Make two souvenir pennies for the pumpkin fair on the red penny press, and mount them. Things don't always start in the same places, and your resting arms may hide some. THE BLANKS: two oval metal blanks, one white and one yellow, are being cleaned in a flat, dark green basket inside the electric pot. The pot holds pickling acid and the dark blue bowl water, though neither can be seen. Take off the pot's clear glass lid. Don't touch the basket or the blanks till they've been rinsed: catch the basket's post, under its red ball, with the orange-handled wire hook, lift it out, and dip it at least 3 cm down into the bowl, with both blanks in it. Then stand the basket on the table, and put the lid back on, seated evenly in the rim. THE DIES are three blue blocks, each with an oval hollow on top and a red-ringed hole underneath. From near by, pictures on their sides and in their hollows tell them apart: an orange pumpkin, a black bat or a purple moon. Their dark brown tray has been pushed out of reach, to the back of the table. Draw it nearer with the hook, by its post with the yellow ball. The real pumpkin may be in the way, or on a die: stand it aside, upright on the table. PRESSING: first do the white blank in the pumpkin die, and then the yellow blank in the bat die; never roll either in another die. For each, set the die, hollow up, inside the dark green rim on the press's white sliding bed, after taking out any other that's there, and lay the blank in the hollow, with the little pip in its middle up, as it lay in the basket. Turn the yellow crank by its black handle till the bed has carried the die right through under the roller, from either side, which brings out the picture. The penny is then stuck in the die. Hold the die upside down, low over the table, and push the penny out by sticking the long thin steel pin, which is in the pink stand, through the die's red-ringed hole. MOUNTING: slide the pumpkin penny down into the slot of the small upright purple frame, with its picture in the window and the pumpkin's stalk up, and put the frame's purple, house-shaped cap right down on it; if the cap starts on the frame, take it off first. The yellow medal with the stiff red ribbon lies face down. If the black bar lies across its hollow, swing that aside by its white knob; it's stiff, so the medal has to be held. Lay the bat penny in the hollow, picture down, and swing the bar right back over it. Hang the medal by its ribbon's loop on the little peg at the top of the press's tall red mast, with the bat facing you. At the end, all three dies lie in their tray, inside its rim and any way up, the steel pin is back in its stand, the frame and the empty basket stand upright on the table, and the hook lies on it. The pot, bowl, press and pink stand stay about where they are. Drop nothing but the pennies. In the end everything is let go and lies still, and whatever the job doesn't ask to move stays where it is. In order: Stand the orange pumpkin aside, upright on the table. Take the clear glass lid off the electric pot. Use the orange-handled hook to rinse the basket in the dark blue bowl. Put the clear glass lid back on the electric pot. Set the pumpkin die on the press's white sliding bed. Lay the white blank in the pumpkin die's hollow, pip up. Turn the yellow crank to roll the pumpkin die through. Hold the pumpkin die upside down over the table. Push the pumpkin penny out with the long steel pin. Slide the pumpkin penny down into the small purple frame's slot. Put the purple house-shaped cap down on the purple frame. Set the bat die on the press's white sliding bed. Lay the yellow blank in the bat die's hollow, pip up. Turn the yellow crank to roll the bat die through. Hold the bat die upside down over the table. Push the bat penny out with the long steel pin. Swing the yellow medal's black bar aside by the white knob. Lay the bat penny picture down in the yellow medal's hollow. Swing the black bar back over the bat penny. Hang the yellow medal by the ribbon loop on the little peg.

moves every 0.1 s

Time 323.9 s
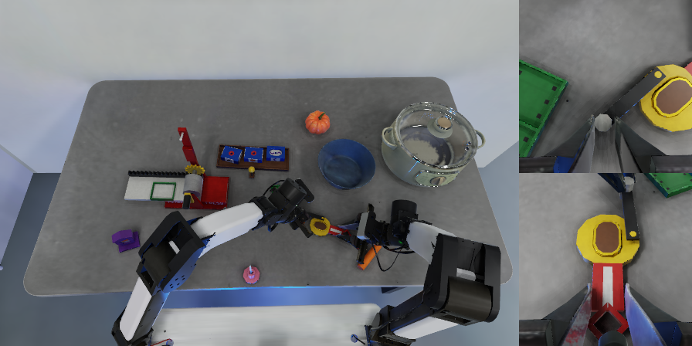C562 R557727322429566527535499594025 L531724334546583532556500417015

L499499473500486499500
L504496474500485498500
L509496475500485497500
L512496476500485497500
L508496487500490498500
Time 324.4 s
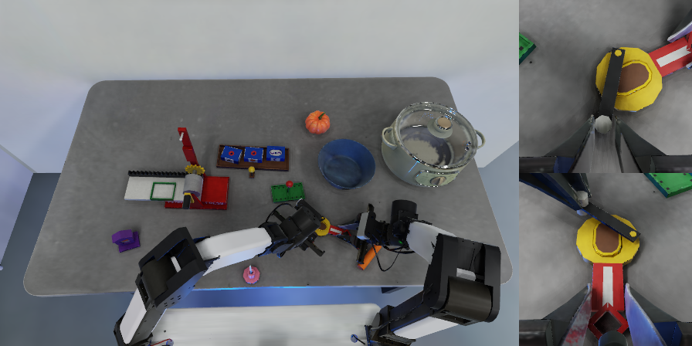C562 R557727322429566527535499594025 L534724322539583540572500431015

L507497491501490499500
L508498493501489499500
L510500489500490500500
L505500494500493500500
L503500498500494500500
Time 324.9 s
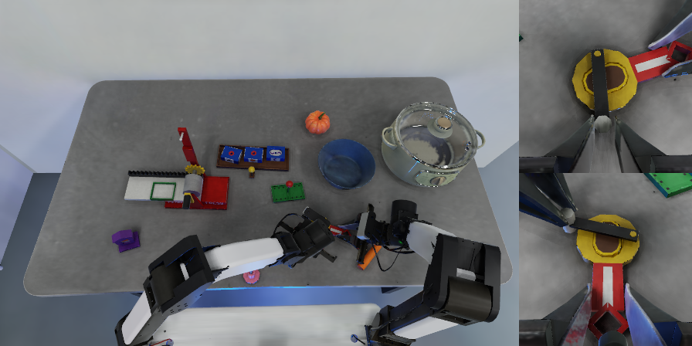C562 R557727322429566527535499594025 L539724318534582545580499440015

L504500499500494500500
L506500497500494500500
L506500497500495500500
L505500497500495501500
L505500498501495501500
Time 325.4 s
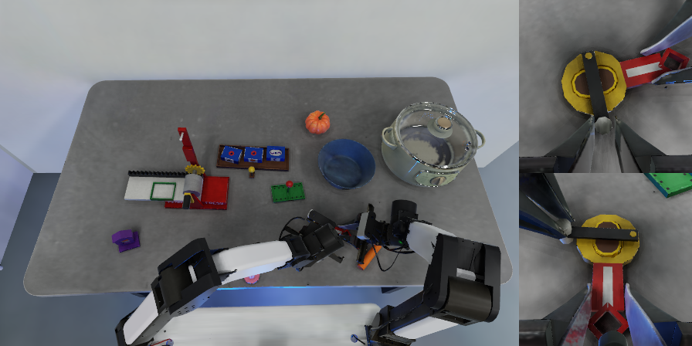C562 R557727322429566527535499594025 L542724317531583547585499447015

L503500498501496500500
hold
hold
hold
hold
hold
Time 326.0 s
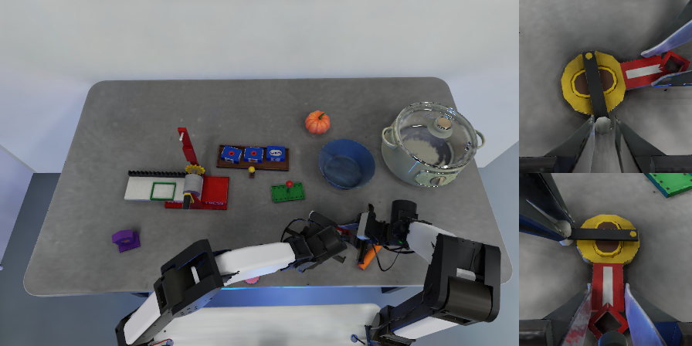C562 R557727322429566527535499594025 L542724317529582549586500449015

L501500499500500500510
L501500499500500500510
L500500501500500500507
L499500503
L499500503
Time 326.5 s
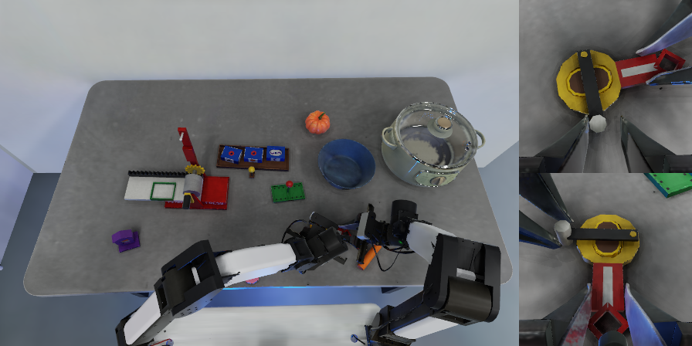C562 R557727322429566527535499594025 L543724316530582548586499449025

L499500502
L499485501
L499470501
L498460501
L492459498505501501500
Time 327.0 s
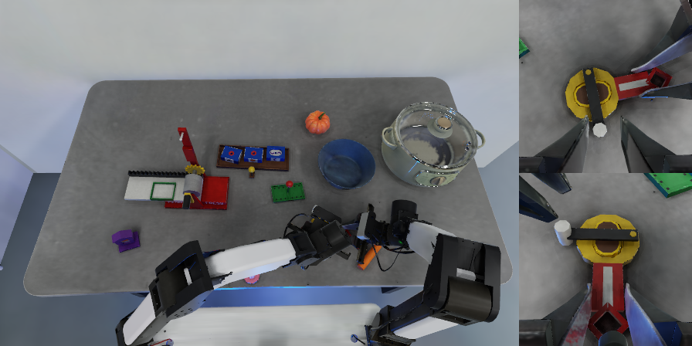C562 R557727322429566527535499594025 L543713317530582549586499449025

L485463494509502503500
L488477494508502503500
R497483498496502500490 L484481495512503504500
R493465497494503500490 L476481494516504505500
R480458496488506504490 L475471492520505504517
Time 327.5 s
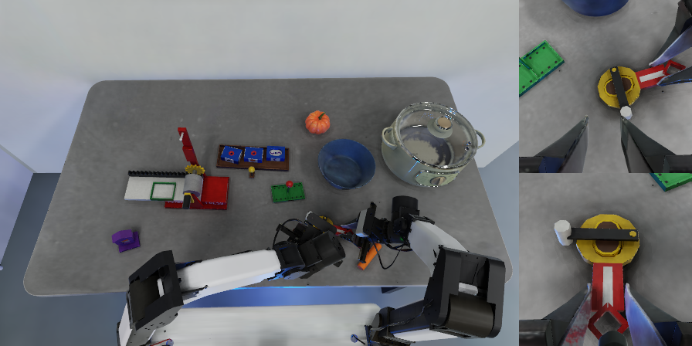C562 R558723321436573524537502593025 L535702313528574561583513446028

R465457496485508511490 L477468493522505503517
R460459495482510513490 L476470494522504504510
R461459495482511513490 L476470494522504504500
R460459495482511513490 L476469493522505503500
R460459495481511513490 L476469493522505503500
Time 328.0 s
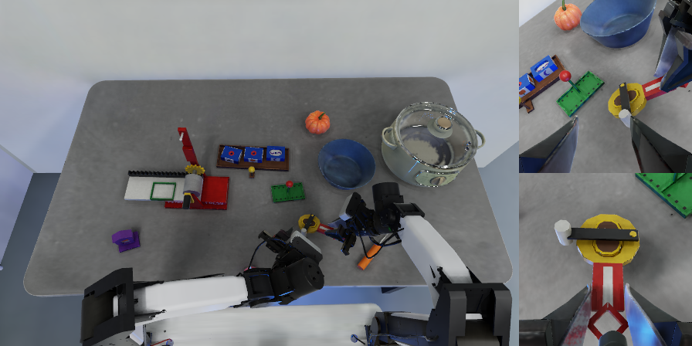C562 R545710318437577513550527582025 L523690309530552580578535448041

R460458495481511513490 L476469493521504504500
R460458493481510512490 L475469493521504504500
R460458493481510512490 L475469492521504504500
R460458492480510512490 L475468491522505503500
R460458492480510513490 L476468491522505503500
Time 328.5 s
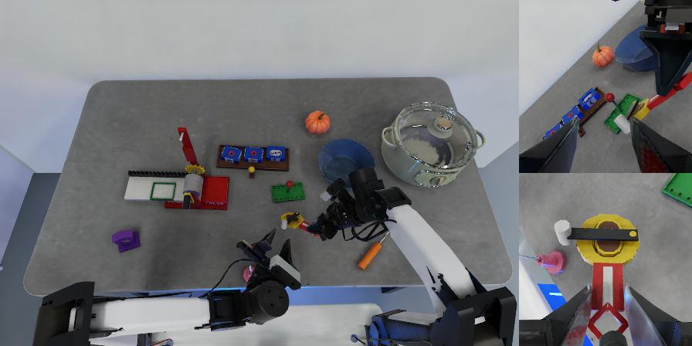C562 R531697315436577502561549562025 L512678304534526590571556457041

R461459491479510513490 L476468492521504503500
R460458491479510513490 L475468492521504503500
R459457490479509513490 L474470492521504504500
R459456489479509514490 L471475495521504504500
R460456488478509514490 L469481497521505503500
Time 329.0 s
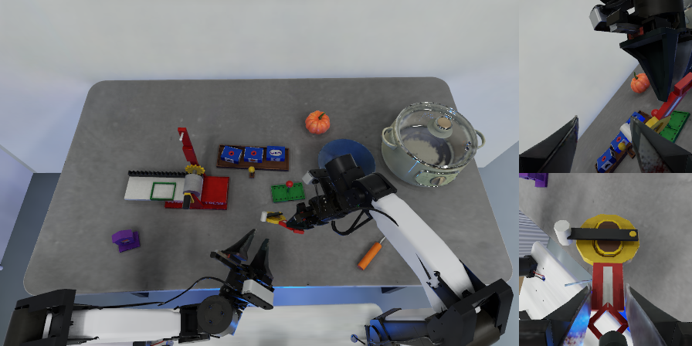C562 R517685313433574492567565535025 L499668301539500592564572473041

R472466490484505512490 L480487499514504502500
R472466490485505512490 L479490500514504501500
R468462490482506512490 L473494502517505503500
R472465491486504512490 L479495501513503502500
R475467490486504512490 L492493498507502500500
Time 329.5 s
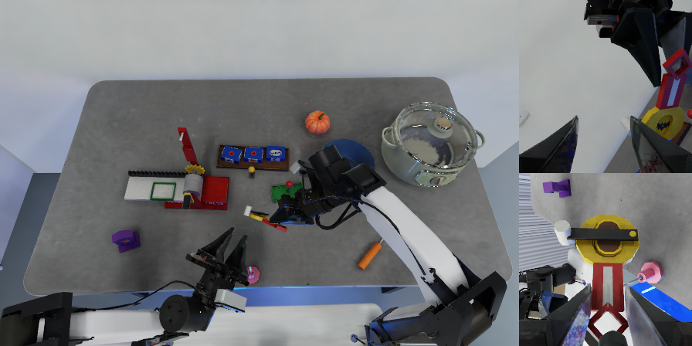C562 R508676311429569487568572513025 L489665301544483588559579485041

R475467489485504511490 L499496498
R472465489485503512490
R480472491489501511490
R484474491491500510490
R484474491491500510490
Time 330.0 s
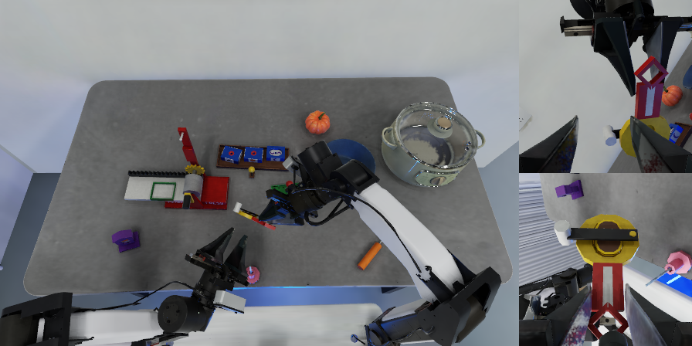C562 R501671310427566484567574498025 L489665301545482588559579486041

R483473490491500511490
R484475490492499511490
R485475492493499511490
R486475492493499510490
R487475492493499510490
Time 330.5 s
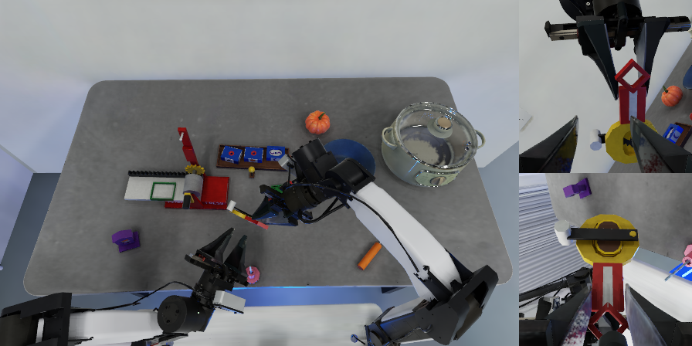C562 R498668309425564482566574489025 L489664301545482588559579486041

R487476491493498510490
R489478491494497510490
R491480491496497510490
R493481491496497510490
R493481491497496510490
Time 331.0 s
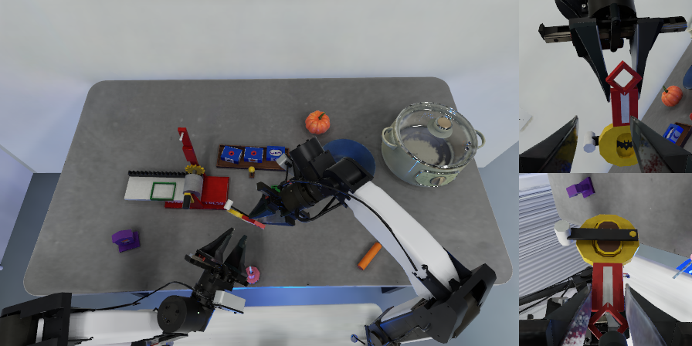C562 R496667309424563481565574486025 L489665301545482588559579486041

R493481491497496510490
R493481492497496509490
R494483493498497508490
R496488494498498506490
R498494496499498504490
